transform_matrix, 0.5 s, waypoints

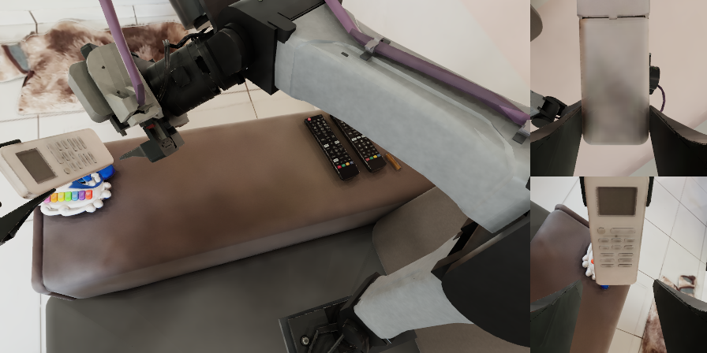R 302 66 246, -11 89 -44, 80 34 49, 67. L 270 157 235, 44 -90 -9, 81 35 48, 59. Camera 55 1 586, 38 -26 -89, -29 -95 16
right matrix: -0.586 0.803 -0.108 0.302 0.297 0.337 0.893 0.066 0.754 0.492 -0.436 0.246; gripper: 0.067
left matrix: 0.399 0.806 0.436 0.270 0.279 0.346 -0.896 0.157 -0.873 0.479 -0.086 0.235; gripper: 0.059

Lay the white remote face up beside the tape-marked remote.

right matrix: -0.583 0.806 -0.102 0.302 0.305 0.333 0.892 0.104 0.753 0.489 -0.440 0.215; gripper: 0.084
left matrix: 0.405 0.805 0.434 0.270 0.280 0.342 -0.897 0.157 -0.871 0.484 -0.087 0.234; gripper: 0.018
